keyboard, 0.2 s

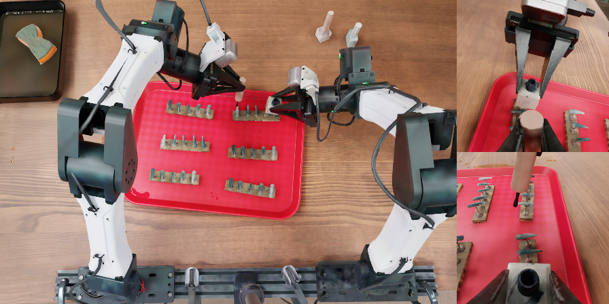R 106 807 358, -91 39 11, 15 6 99, 28. L 17 742 372, 89 43 -13, 0 -28 -96, 13. Camera 891, 0 96 29, 100 0 0

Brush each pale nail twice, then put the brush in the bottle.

R> x28 L> a3 f9 w2 q1 x13
